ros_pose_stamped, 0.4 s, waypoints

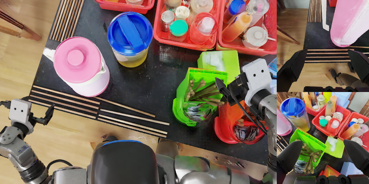R 229 -275 325, 74 31 -60, 37 -93 -2, 82. L 224 273 157, 73 -32 -60, -38 -92 4, 82. Camera 89 -22 1031, 16 -2 -99, -10 -100 0
right_pose: {position: {x: 0.2294, y: -0.2753, z: 0.3252}, orientation: {x: -0.878, y: -0.164, z: -0.439, w: 0.096}}
right_gripper: {position: 0.0818}
left_pose: {position: {x: 0.2244, y: 0.2732, z: 0.1575}, orientation: {x: 0.880, y: -0.164, z: 0.434, w: 0.103}}
left_gripper: {position: 0.0818}

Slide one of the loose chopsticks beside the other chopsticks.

right_pose: {position: {x: 0.2202, y: -0.2910, z: 0.3291}, orientation: {x: -0.882, y: -0.142, z: -0.441, w: 0.086}}
left_pose: {position: {x: 0.2230, y: 0.2495, z: 0.1539}, orientation: {x: 0.877, y: -0.227, z: 0.410, w: 0.107}}
left_gripper: {position: 0.0280}
